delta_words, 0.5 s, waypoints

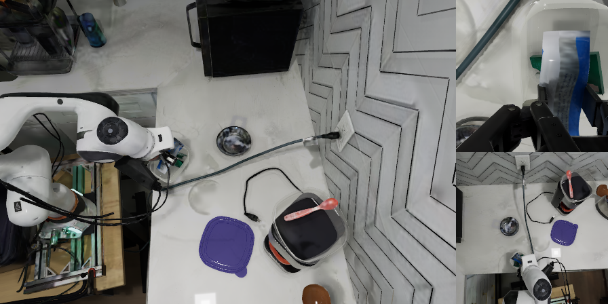R -217 899 443, 17 95 26, -84 0 55, 37. Camera 1006, -1 89 46, 100 1 0

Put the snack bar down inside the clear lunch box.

R down 38 away 2 ccw 1 close 37
